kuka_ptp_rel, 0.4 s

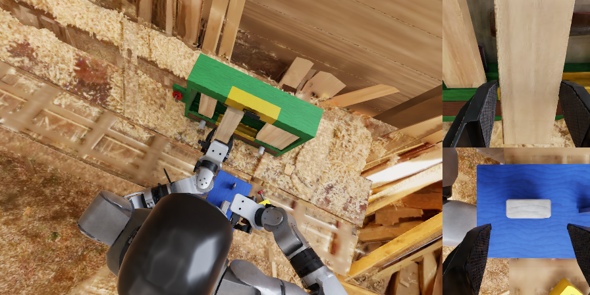R joints -37 -84 57 -37 33 27 41, 145 -114 86, -10 51 -85, 100 5 -8, 63. L joints -15 2 -39 -4 -11 14 50, 330 21 117, 98 9 -18, 9 -100 0, 47. Camera 71 32 857, 28 -3 -96, 46 -87 16

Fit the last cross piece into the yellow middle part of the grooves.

R: GRIP(64.2)
L: PTP_REL {A1 -3.54, A2 -0.49, A3 1.69, A4 6.89, A5 0.04, A6 -5.00, A7 -2.07}
L: GRIP(1.9)
